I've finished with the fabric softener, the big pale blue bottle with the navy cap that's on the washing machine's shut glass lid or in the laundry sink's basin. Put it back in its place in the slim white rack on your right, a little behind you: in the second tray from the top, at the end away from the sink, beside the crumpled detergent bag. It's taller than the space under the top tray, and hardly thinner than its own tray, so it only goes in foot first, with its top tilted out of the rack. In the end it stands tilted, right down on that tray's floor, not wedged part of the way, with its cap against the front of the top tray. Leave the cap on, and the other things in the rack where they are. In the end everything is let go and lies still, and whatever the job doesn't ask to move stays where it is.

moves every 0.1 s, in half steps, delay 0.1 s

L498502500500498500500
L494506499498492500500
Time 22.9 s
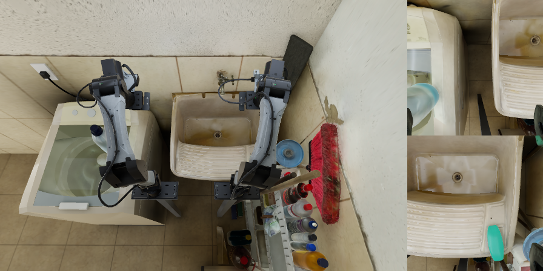C563 R551668367502590544600498501098 L433670368498591542600501501098

L486510498496482500500
L475516497494470501500
L467522496492458503500
L459526493493448505500
L450530490493438507500
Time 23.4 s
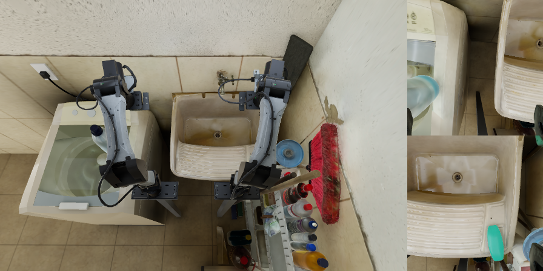C563 R551668367502590544600498501098 L429673367491592538599503517098

L440530489493428509500
L436530486495422511500
L432528484500416514500
L429528478502412518500
L429524476507410521500
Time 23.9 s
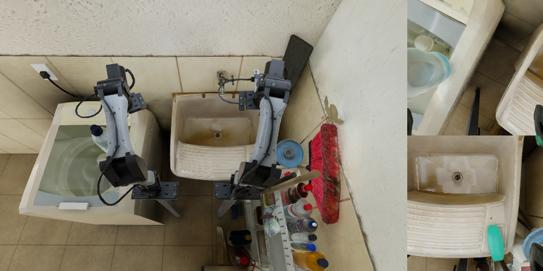C563 R551668367502590544600498501098 L419680364472592525582510557098

L426520475509410525500
L428516473514410529500
L428510471516412532500
L432506468520416534500
L436500468522422536500
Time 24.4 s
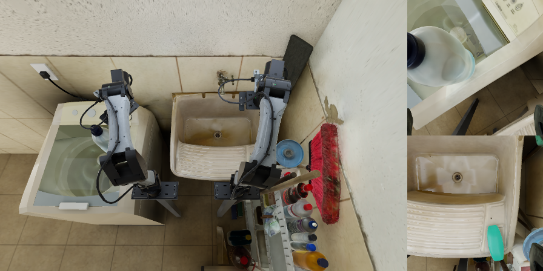C563 R551668367502590544600498501098 L408684360449585511542514590098

L440496467523428538500
L444492469523434538500
L450490470522440536500
L456490471520448532500
L462490472516456530500
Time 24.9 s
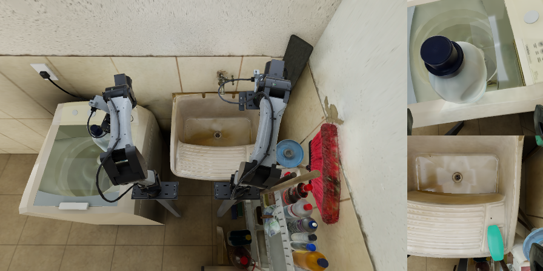C563 R551668367502590544600498501098 L400685356433574500505504600098

L469490476511466525500
L477492479506476519500
L482492482502484514500
L486492484497488510500
L488494485495492509500
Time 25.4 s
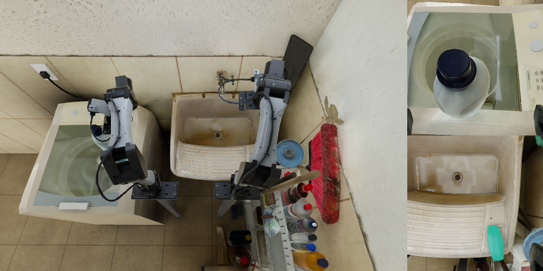C563 R551668367502590544600498501098 L397684354427569497492495600098

L490494485493494507500
L492494485493496507500
L494496487493496505500
L497498488494498503500
L499500492
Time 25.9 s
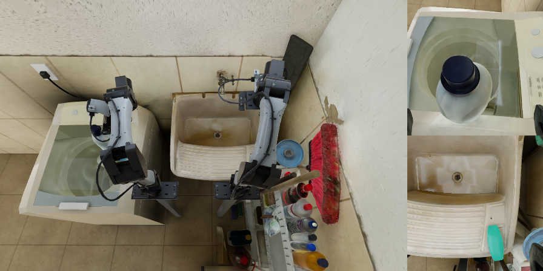C563 R551668367502590544600498501098 L396683353425566494489497599098

L500500496
hold
hold
hold
hold
L483514494500490500485
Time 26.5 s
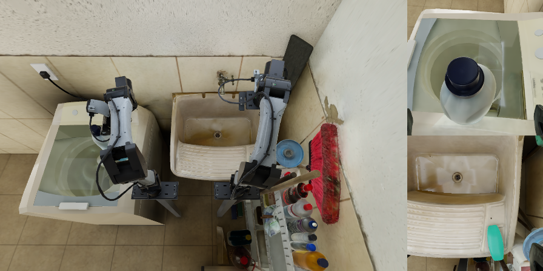C563 R551668367502590544600498501098 L396683353425566493489498599098

L468526488500480502485
L471526491500482502492
L471528495502486502500
L474522499504490501500
L474520499504492501500
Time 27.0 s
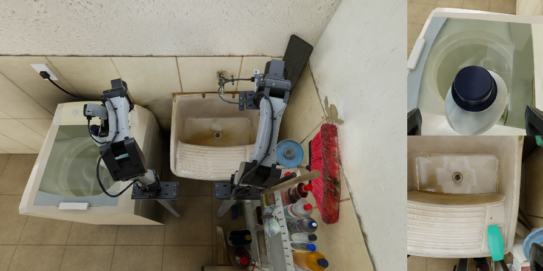C563 R551668367502590544600498501098 L391688349426566484479500598084

L476520503504496501500
L481518506
L481516506502500502500
L485512508
L485512508
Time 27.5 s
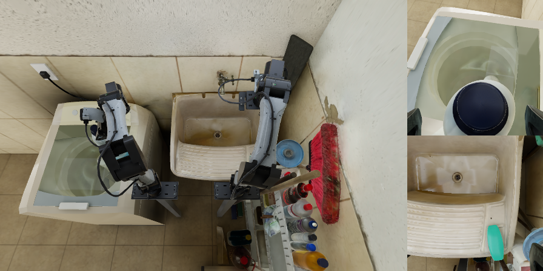C563 R551668367502590544600498501098 L387691348427565482475498597084

L485514506
L485516506
L487512508
L493508509
L497504510
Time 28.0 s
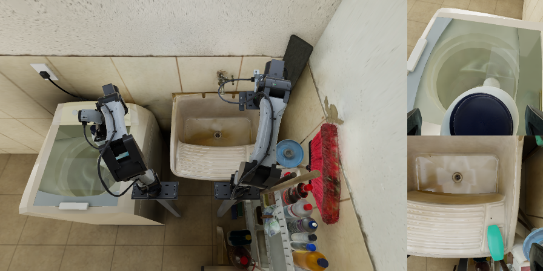C563 R551668367502590544600498501098 L384693348426565482474498597084

L499504510
L499504508
L499504508
L501506506
L500504504
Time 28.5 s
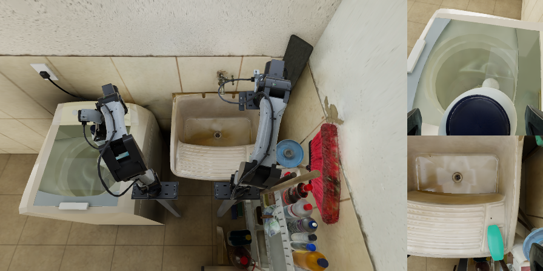C563 R551668367502590544600498501098 L384693348426565482475498597084

L502504502
L502502502
hold
hold
hold
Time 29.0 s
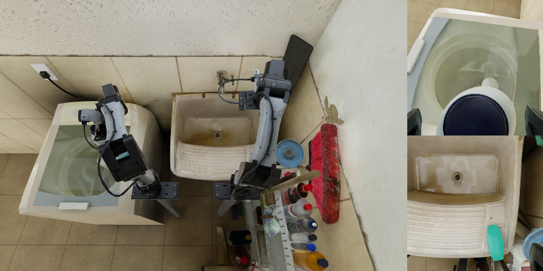C563 R551668367502590544600498501098 L384693348426565483476498597084

hold
L500500500500498500460
L500500500500498500460
L500500500500498500460
L500500500500498500460
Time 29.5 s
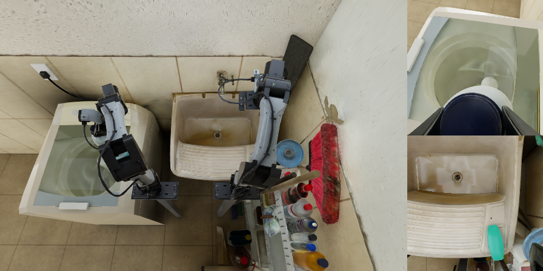C563 R551668367502590544600498501098 L384693349426565483476498597044

L500500500500498500460
L500500500500498500460
L500500500500498500460
L504482501500502500490
L508464503500504500490
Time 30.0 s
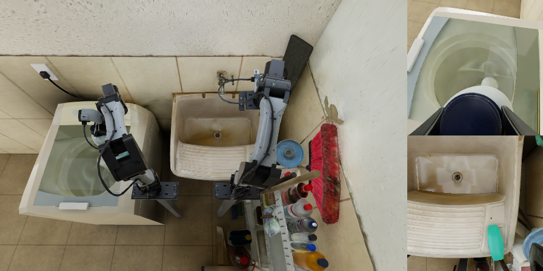C563 R551668367502590544600498501098 L384693349426565483475498597044

L523446507500514498490
L538430512500524500490
L554422516502538504490
L566414516505548507490
L572414511509554509490
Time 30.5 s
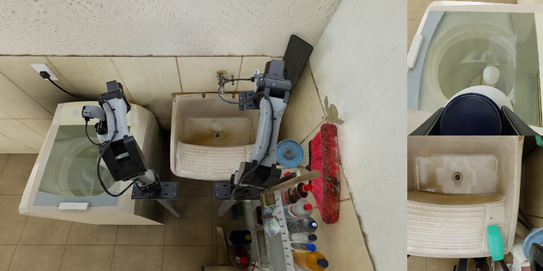C563 R551668367502590544600498501098 L393689351429570491491504599044

L571422507507556509490
L569438504505556507490
L567452504503558508490
L567462502501558508490
L567464502503558508490
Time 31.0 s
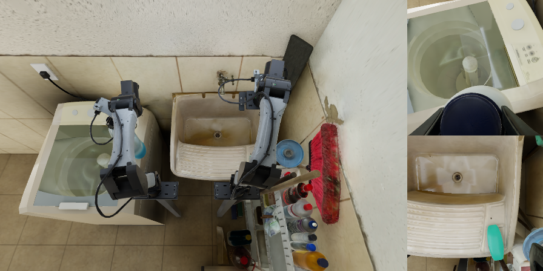C563 R551668367502590544600498501098 L408681353431571517527503596044

L565462502507558507490
L565462502509556507490
L563464502511556507490
L565466504511558507490
L563470502513558506490
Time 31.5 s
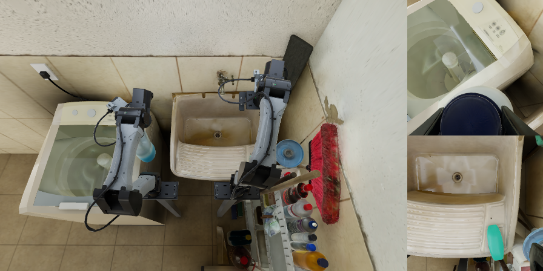C563 R551668367502590544600498501098 L423679353443572539560504580044

L565468502515558506490
L543470505515540504490
L539468507517536504490
L535470510517534504490
L539470507517536504490
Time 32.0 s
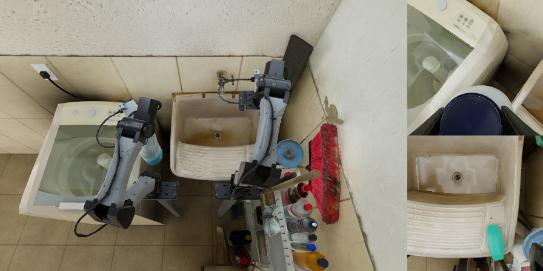C563 R551668367502590544600498501098 L433679351455572553580505560044

L529468509518528502490
L525468509520524500490
L522470511518522500490
L524470511520522500490
L524468513520520500490
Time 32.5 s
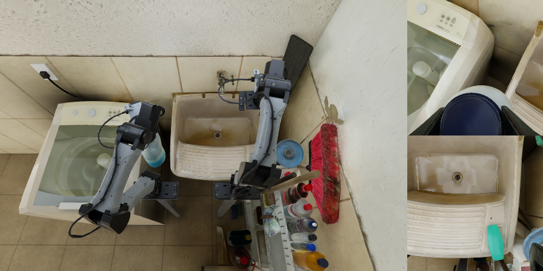C563 R551668367502590544600498501098 L437679350464573558588505548044

L526468513522520499490
L524468513522520499490
L522468513522518497490
L514466516522512497490
L510464519522508497490
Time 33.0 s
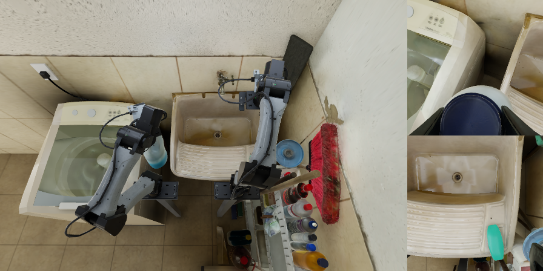C563 R551668367502590544600498501098 L441680349469573561592505540044

L508464519522506497490
L508464519522506497490
L508464519522506497490
L508464519522506497490
L506464519522504497490
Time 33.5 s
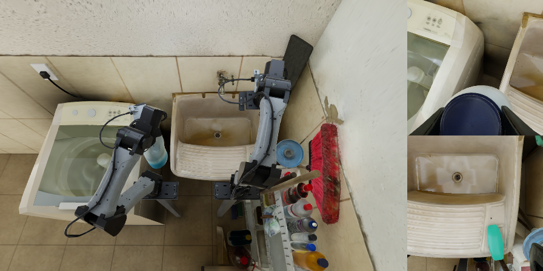C563 R551668367502590544600498501098 L441679349470572563592505538044

L506470519520502496490
L504476518516500496490
L502482514512498499490
L499488508508498499490
L499492504
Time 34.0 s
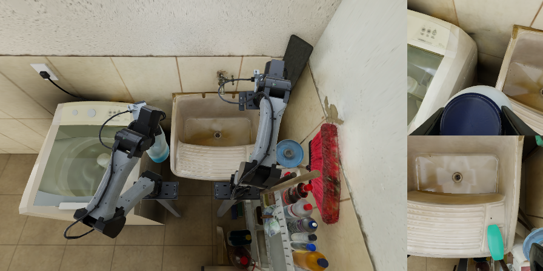C563 R551668367502590544600498501098 L442676351473568569593501536044

L496496500
L496498499
hold
hold
hold
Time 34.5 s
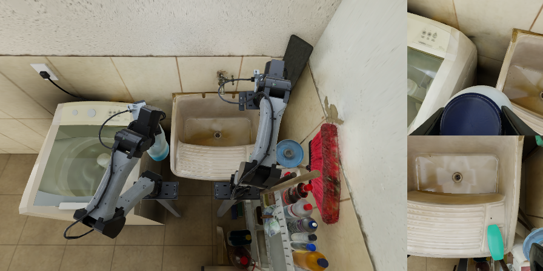C563 R551668367502590544600498501098 L442675351472566569593501537044

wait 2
L521502493500516500490
L543502489500534500490
L560506483500548502490
L568510480500554502490
L572516477498558502490
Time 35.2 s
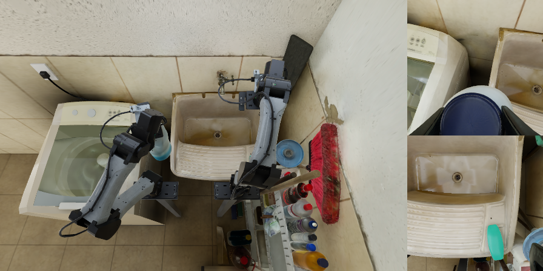C563 R551668367502590544600498501098 L448674349484564575598501520044

L574516477498558502490
L573512475500560502490
L575510475502560502490
L575508473502560502490
L577508470504562501490
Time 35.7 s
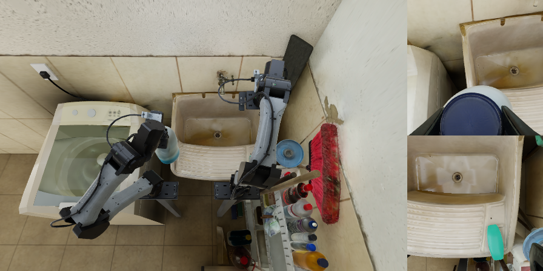C563 R551668367502590544600498501098 L460676343510562577599503484044

L577508470504562501490
L575506467506562501490
L574502463506562501490
L576502459508564501490
L573502457508564499490
